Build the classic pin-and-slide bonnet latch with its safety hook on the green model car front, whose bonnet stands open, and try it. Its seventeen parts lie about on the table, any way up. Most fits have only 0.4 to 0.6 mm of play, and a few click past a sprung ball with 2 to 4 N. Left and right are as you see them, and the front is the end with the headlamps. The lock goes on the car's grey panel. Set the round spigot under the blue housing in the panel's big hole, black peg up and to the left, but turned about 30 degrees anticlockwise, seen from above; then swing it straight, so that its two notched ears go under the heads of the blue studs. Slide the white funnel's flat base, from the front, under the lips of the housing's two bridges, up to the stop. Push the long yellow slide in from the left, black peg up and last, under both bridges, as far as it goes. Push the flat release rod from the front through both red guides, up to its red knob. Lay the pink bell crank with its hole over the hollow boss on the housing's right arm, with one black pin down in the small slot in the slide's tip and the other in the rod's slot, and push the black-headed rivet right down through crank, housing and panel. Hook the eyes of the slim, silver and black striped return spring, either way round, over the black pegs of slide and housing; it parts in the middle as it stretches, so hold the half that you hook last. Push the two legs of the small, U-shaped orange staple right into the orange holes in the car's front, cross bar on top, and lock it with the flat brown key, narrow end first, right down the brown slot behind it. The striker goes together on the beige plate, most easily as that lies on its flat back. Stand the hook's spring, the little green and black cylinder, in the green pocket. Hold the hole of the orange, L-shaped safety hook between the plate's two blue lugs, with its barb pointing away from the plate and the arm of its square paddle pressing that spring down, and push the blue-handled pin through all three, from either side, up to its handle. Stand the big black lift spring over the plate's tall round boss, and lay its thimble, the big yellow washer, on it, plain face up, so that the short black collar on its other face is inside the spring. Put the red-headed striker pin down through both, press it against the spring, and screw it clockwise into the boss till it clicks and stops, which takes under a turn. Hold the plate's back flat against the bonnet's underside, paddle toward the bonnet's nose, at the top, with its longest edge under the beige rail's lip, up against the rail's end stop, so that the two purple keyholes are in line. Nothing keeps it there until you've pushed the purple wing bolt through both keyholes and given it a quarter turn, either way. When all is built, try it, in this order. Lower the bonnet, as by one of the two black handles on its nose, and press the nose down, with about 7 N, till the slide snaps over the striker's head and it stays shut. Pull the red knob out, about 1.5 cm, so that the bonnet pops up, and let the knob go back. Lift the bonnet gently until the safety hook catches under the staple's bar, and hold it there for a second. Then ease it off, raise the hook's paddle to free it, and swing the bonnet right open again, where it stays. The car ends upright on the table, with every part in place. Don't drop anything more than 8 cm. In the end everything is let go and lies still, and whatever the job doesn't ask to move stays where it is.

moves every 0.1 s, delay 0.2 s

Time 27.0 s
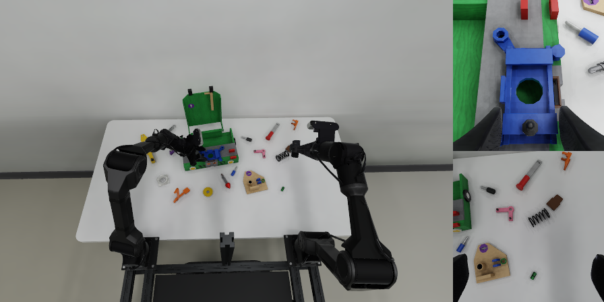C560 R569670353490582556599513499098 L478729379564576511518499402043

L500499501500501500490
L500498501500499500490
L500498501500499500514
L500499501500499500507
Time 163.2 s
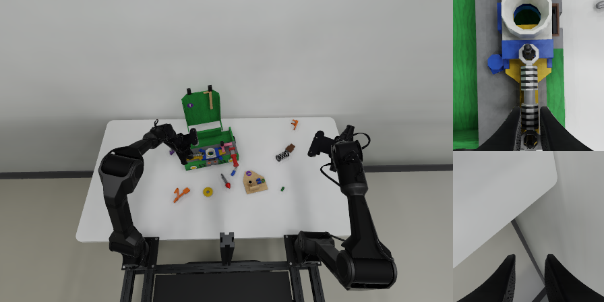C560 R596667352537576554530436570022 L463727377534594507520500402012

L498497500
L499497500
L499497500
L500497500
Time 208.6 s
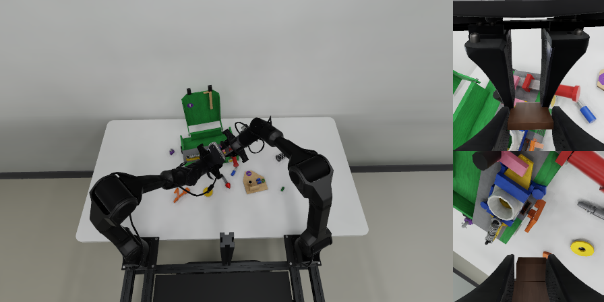C560 R498710371442581501554540426025 L497707367550557565554539425031

hold
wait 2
R507491500
R513482500
R518474499
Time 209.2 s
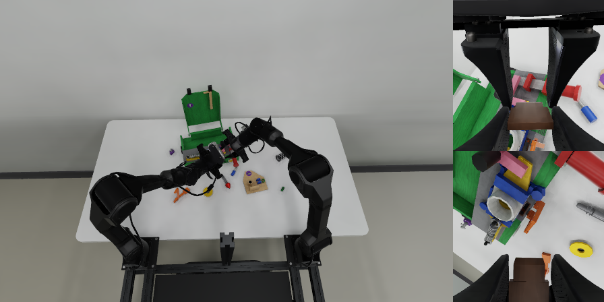C560 R499711371442582501555540426033 L496707367550557565554539425031

R520468499
R514470500
R507474500
R502475500 L499498498
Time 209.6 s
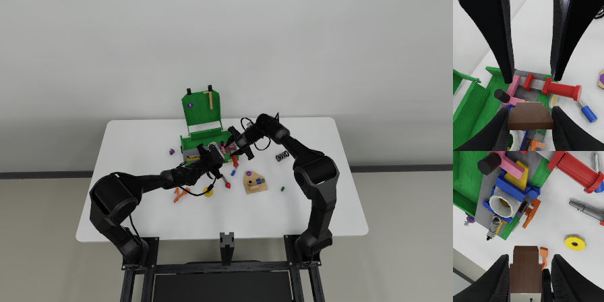C560 R504705371442582500554539426033 L496707367550557565554539425031

R501473499 L497497497
R513464495504503499500 L495495495
R524456490508506498500 L493494493
R543456484513510496500 L500498491493500497490
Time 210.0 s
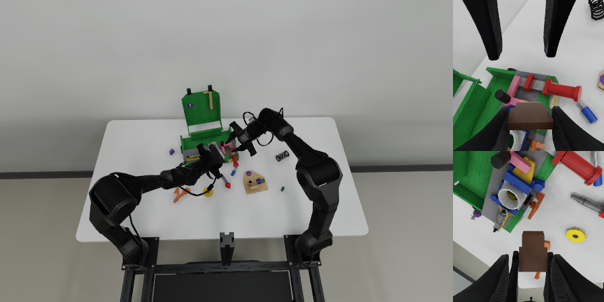C560 R505698371442582501555539426033 L496706367550556566554539425031

R557462477515513494500 L507501490486499494490
R565467475516514494500 L516507492476496491490
R566468477518516494500 L523508496472494490490
R566468478519516494500 L521512498470493492490
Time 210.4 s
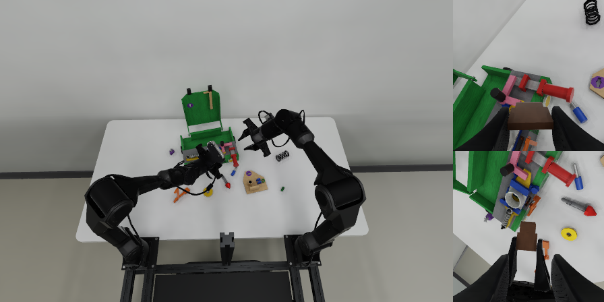C560 R519683365446583517549547426033 L497704365552559562557530423031

R544478486513511496500 L512513498476493496490
R544478486513510496500 L508515498475491498490
R549477483514511495500 L504516501474487500490
R558473479517513494500 L502517502471483501490
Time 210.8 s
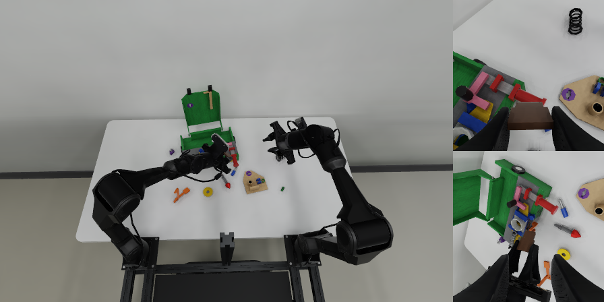C560 R539674359455580539540557429033 L504706366554569548565502424031

R539481485512508495500 L495516504471479504490
R519491491506503497500 L489516505472478507490
R505499496 L483514506475475508490
R501501497 L479513507477474510490
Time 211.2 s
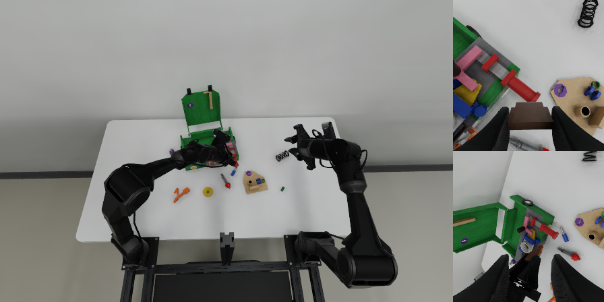C560 R554666354465575556535566434033 L505709368545582535578482440031

R500500497 L475511508481472511490
R499500498 L473509509483471512490
R499500498 L470507509486470513490
L469505509487469513490
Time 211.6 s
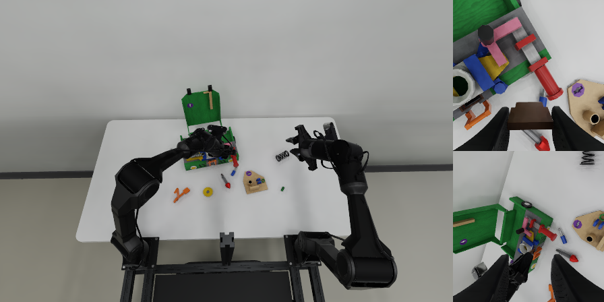C560 R555666354465575556536566434033 L499712372527593526594480472031

L469506507490471513490
L471508506492473512490
L478516503495481509490
L485523500497488506490
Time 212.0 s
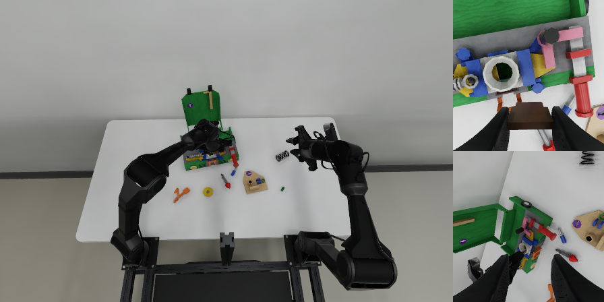C560 R555666353465575556536566434033 L490713377507598521599491508031

L492518498498495504490
L496512497498498503490
L497507497
L498504497
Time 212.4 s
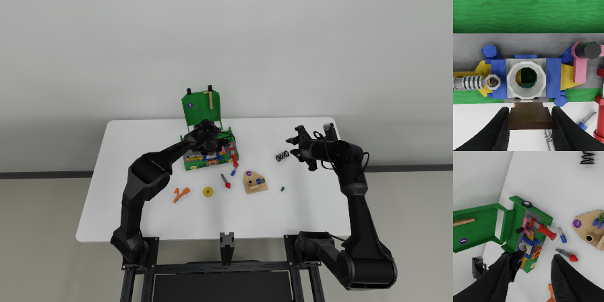C560 R555666353465575556535566434033 L486718378499598519598497522031

L498504497
L498504497
L498504497
L498503497
L499502498
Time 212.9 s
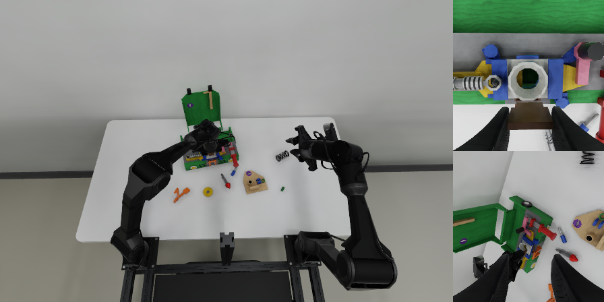C560 R555666353465575556535566434033 L486718378498598518597498522031

L500501498
hold
hold
hold
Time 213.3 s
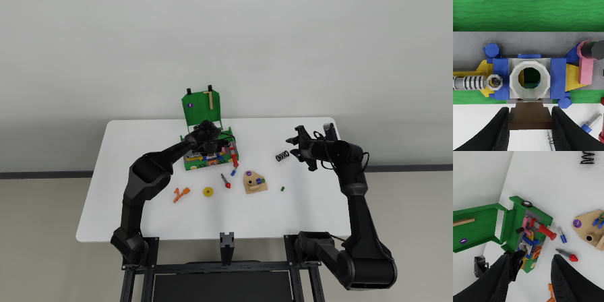C560 R555666353465575556535566434033 L485719377497598518597499522031

L501501498502501500490
L502503496505501501490
L502504496504501501490
L503501500504500499490
L503499503503500498490
L502499504503499498490
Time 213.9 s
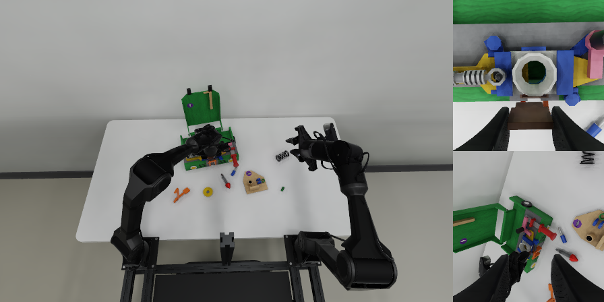C560 R555666353465575556535566434033 L485722375494598519598502521031

L502499503502499498490
L502501503
L502500502
L502499502
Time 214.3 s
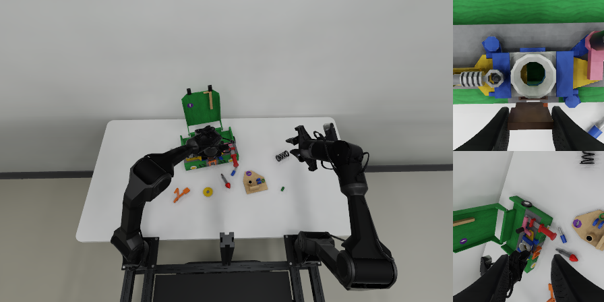C560 R555666353465575556535566434033 L485723375495598520598501521031

L502499502
L502499502
L501499502
L501499502
L501499502
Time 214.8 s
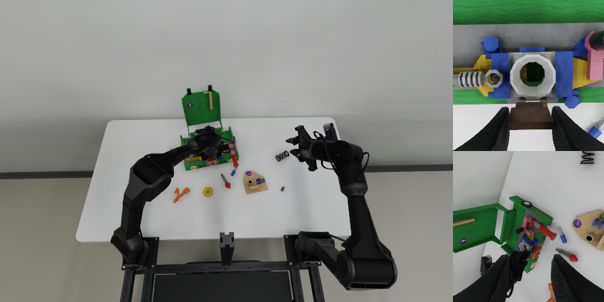C560 R555666353465575556535566434033 L485723376495598520598501521031

L501498502
hold
hold
hold
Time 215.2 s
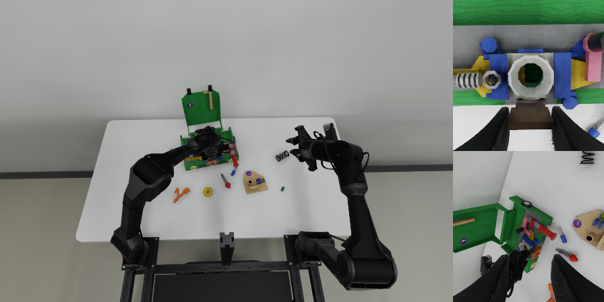C560 R555666353465575556535566434033 L486723376496598521598500521031

L501498501502500499490
L501497502
L501497502
L500498500
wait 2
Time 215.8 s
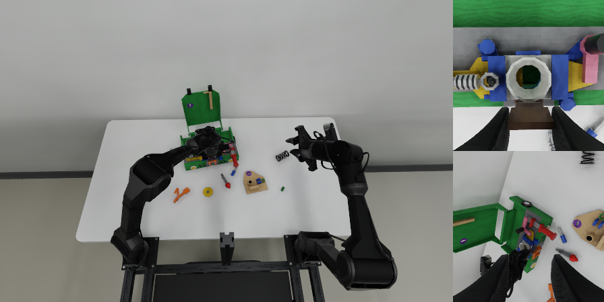C560 R555666353465575556535566434033 L486723376496597522598499521031

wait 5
L500503500
L501506500
L501508500
L500511500501500501490
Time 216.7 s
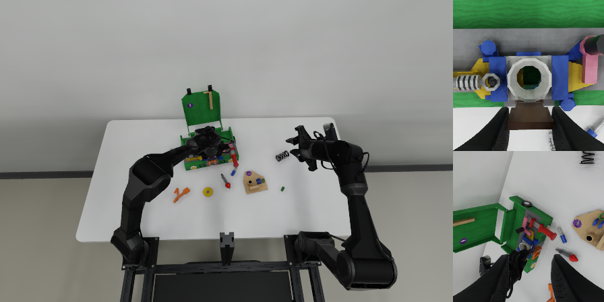C560 R555666353465575556535566434033 L486723376497597523598499521031

L500512500
L500514500
L500511500
L500512500
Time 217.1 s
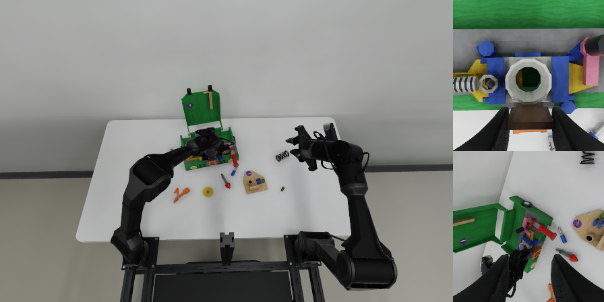C560 R555666353465575556535566434033 L486724377497597524598498521031

L500513500
L499511500
L499509500
L499507499
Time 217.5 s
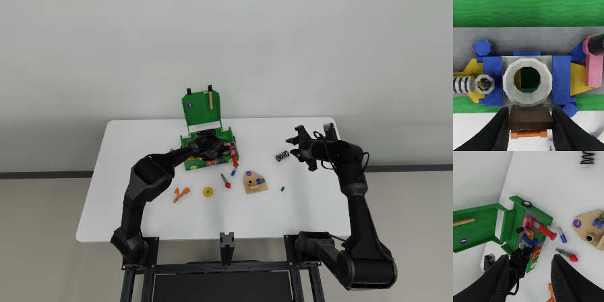C560 R555666353465575556535566434033 L486726377497597525598498521031

L499506500
L499506500
L499506500
L499505500
L500504500
L500503500
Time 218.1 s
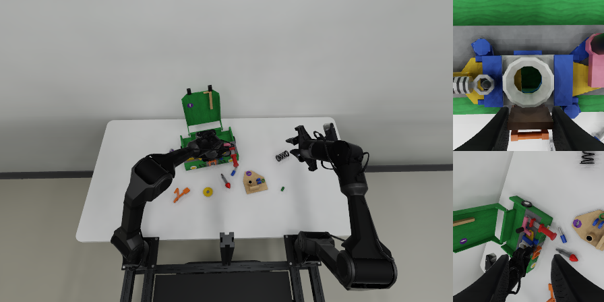C560 R555666353465575556535566434033 L486727376496597524598498521031

hold
hold
L500498500
L500498500
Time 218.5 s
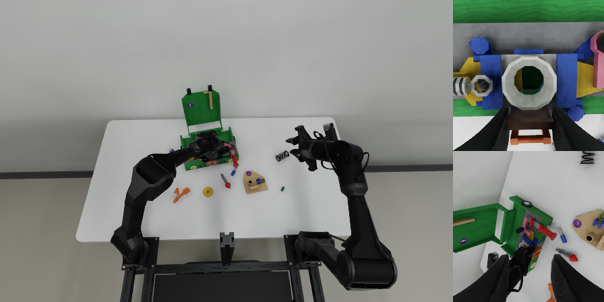C560 R555666353465575556535566434033 L486729376496597524598499521031

L500498500
L500498500
L500498500
hold
hold
hold
L500499500
L501501499502500500490
L500501499502500500514
L501501499502500500507
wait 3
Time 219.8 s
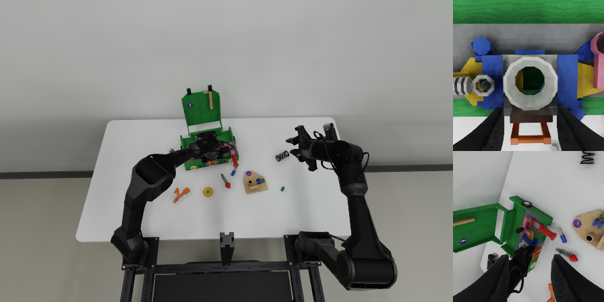C560 R555666353465575556535566434033 L486729376496597525598499522039

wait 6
L500493500
L500485499501500500500
L501480501
L503478504
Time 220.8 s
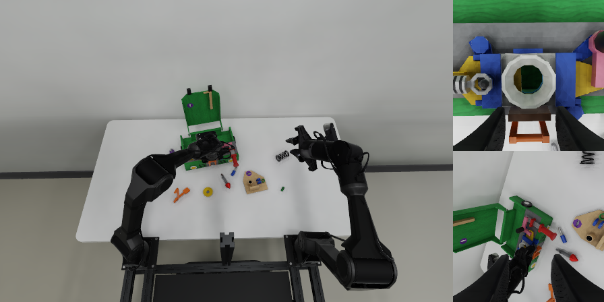C560 R555666353465575556535566434033 L486728376496596526598498521038

L502485504500500501462
L501492502499501501462
L500497500499501501478
L500498499
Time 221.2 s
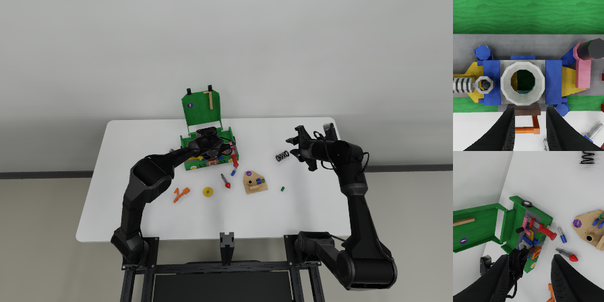C560 R555666353465575556535566434033 L487723378496596528598498522012

hold
hold
hold
L500502500
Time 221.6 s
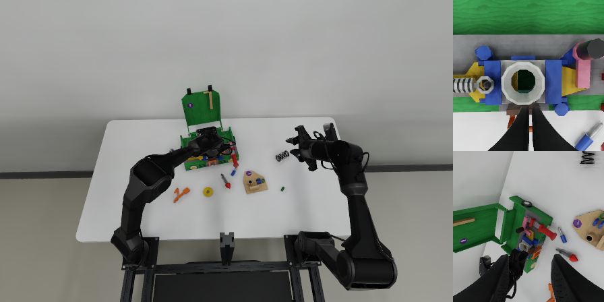C560 R555666353465575556535566434033 L487722378496596528598498522000

L500506500
L500509500
L500511500
L500514500
L500516500
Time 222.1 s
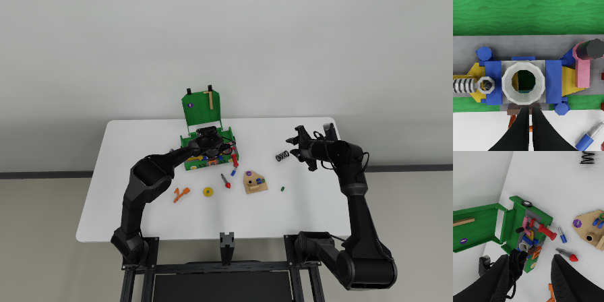C560 R555666353465575556535566434033 L487722378495596528598499521000

L499513499
L499510500
L498508500
L499507500
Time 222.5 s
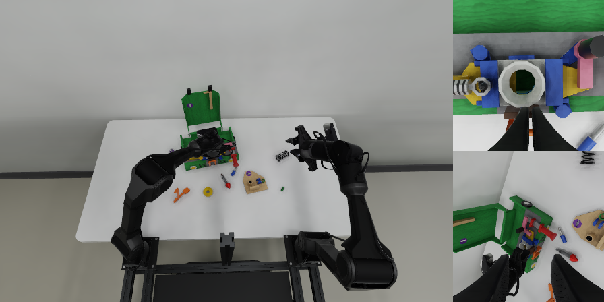C560 R555666353465575556535566434033 L487724377496596527598499520000

L499507500
L498507500
L498506500
L498503500
hold
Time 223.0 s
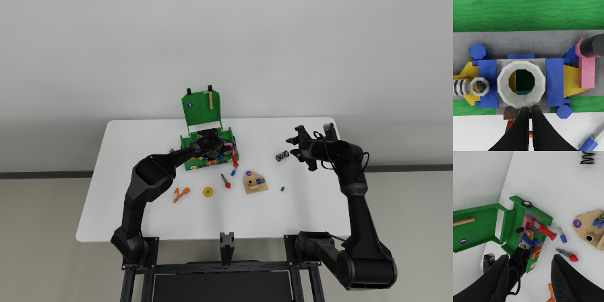C560 R555666353465575556535566434033 L487725377496596527598499520000

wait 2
L499496500
L499491500
L499484500
L499476500
L507469498500505500500
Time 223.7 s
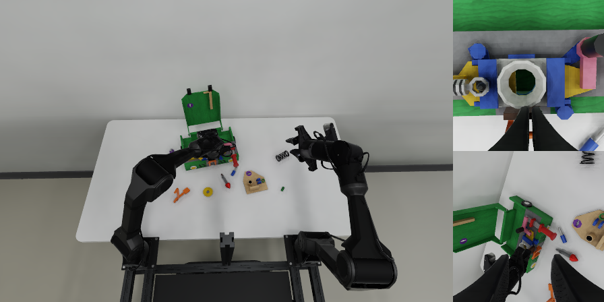C560 R555666353465575556535566434033 L487726377496596527598499521000

L514464495499511500500
L527473488498522501514
L537483481496530501507
L543490477496535502500
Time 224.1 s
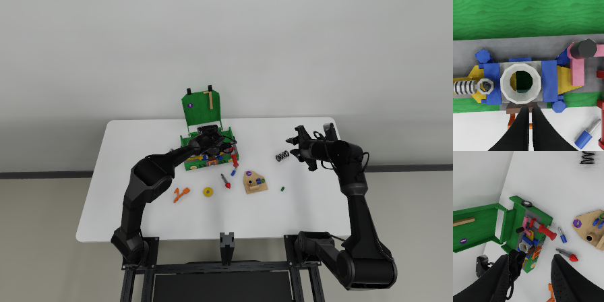C560 R555666353465575556535566434033 L488719378495596527599501515002

L544495475496537502500
L543497473496538502508
L541497471496538502508
L541496470497538502509
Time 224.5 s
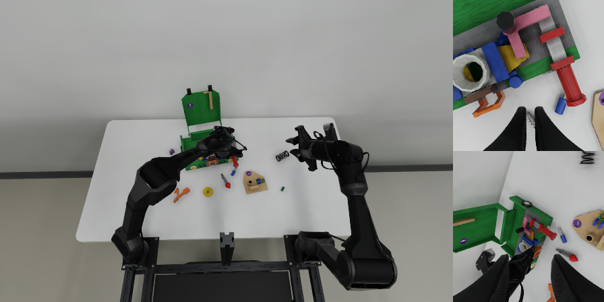C560 R555666353465575556535566434033 L501717371503597524598502478006

L540496469497538501506
L540496468498538501508
L539496466498538500505
L538495465498538500507
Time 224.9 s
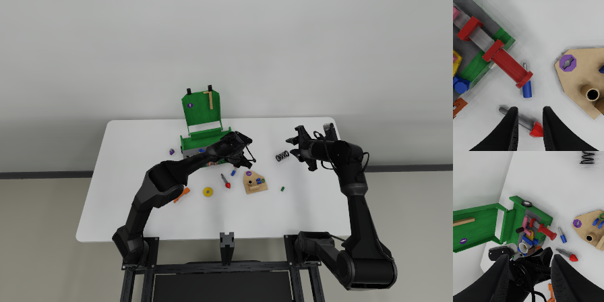C560 R555666353465575556535566434033 L513717362509598517580503440018

L537495463498539499505
L534499465499536499500
L532503466499534499500
L525516475499524499500
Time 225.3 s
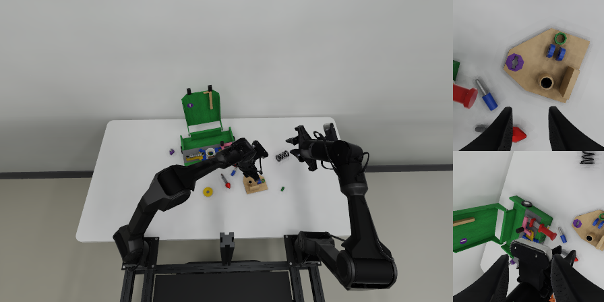C560 R555666353465575556535566434033 L525718352514598511549502413026

L518527483499516499500
L512520491499508498500
L508509494499504498500
L506500495500503498500
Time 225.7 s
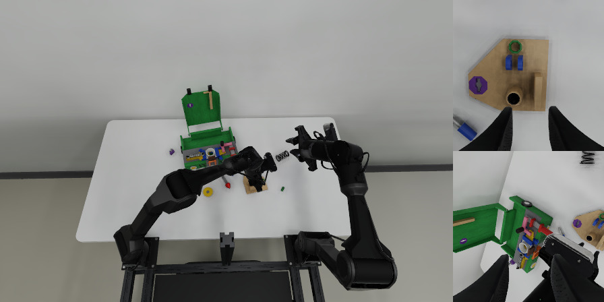C560 R555666353465575556535566434033 L531724345516599506526501403026

L505495495500502498500
L505495495
L505495495
L504495496
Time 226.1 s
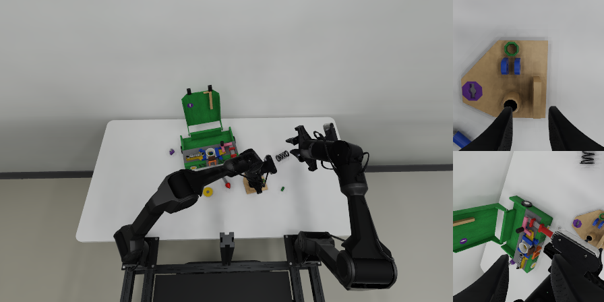C560 R555666353465575556535566434033 L531727345516599505525501403026

L503495498
L502495500
L501496500
L501497501
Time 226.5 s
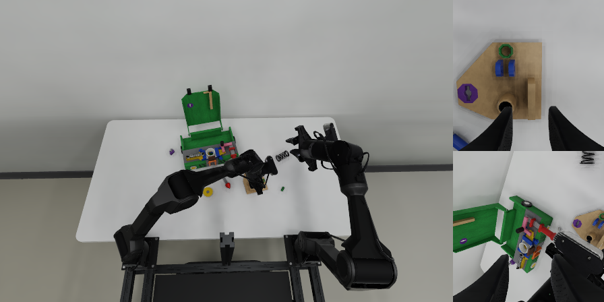C560 R555666353465575556535566434033 L532727344517598505524501403026

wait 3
L502507500
L504516499499501500500
L505521499
L504525498
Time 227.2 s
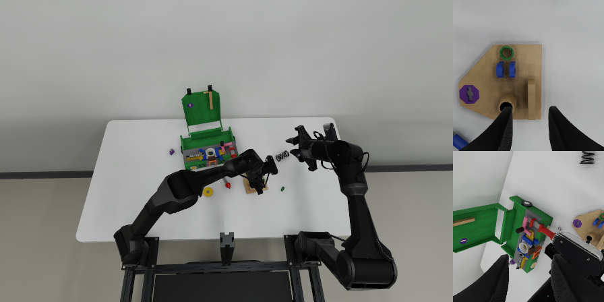C560 R555666353465575556535566434033 L533726344518598505523501403026

L503522498498500501500
L502519498
L501517499
L501515500
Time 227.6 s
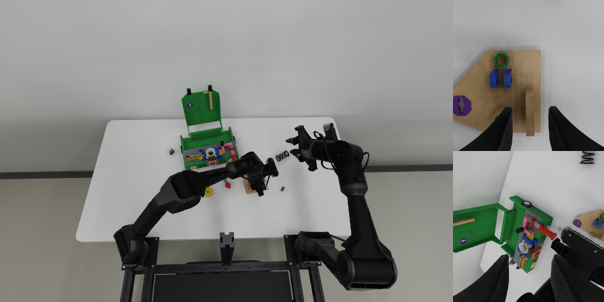C560 R555666353465575556535566434033 L534731344518598504523500403026

L501514500
L501514500
L501515500
L500512500
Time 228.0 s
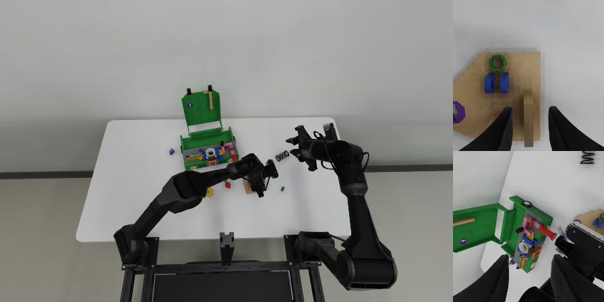C560 R555666353465575556535566434033 L535734344518598503523499403026

L500509499
L500507499
L499506499
L499506499
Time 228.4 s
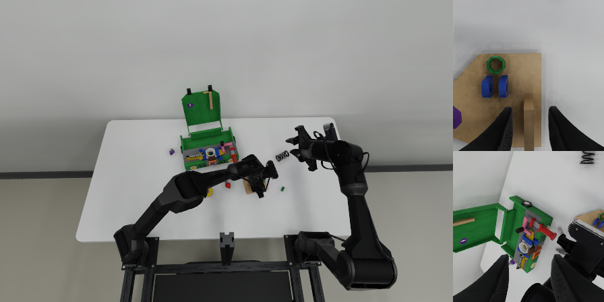C560 R555666353465575556535566434033 L535736344518598503523499403026

L499506499499500501474
L499506499499500501474
L499504499500501501488
L499503500500500501493
